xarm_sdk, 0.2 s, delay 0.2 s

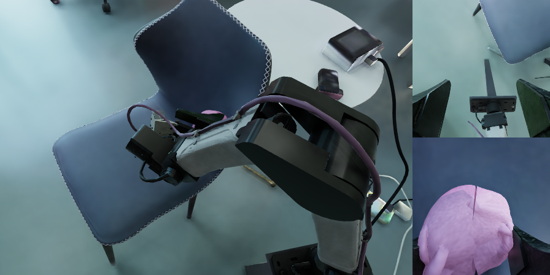R 344 -129 634, 79 -50 -34, 28 -20 94, 64. L 280 332 899, 45 -1 -89, 0 -100 1, 87. Camera 31 -6 1162, 47 -16 -87, -19 -98 8
right.set_servo_cartesian([343.7, -129.0, 634.3, 110.2, -0.7, 57.5])
right.set_gripper_position(622)
left.set_servo_cartesian([280.4, 332.3, 898.8, 179.6, -26.9, 0.1])
left.set_gripper_position(850)

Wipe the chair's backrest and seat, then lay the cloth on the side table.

right.set_servo_cartesian([360.5, -93.4, 635.1, 111.2, -1.6, 59.8])
right.set_gripper_position(566)
left.set_servo_cartesian([280.4, 332.2, 898.8, 179.5, -26.9, 0.0])
